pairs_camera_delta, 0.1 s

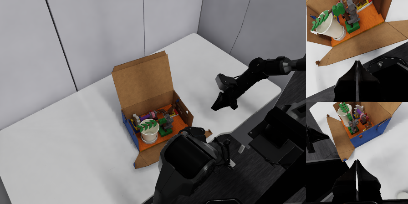R 249 20 985, -61 64 46, -3 -60 80, 0. L 107 198 912, -40 22 89, 92 13 38, 0. Camera 879, 0 -64 -76

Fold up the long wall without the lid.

L: position x=-10 y=+4 z=+25 rotation rx=+0.4 ry=+0.0 rz=-0.1
